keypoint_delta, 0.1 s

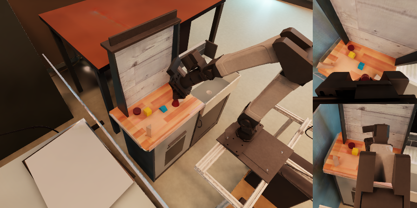R 91 634 584, -62 74 26, 38 0 92, 27. Camera 735, 0 76 65, 100 0 0

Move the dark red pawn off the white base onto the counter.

R463495444509499528489500477
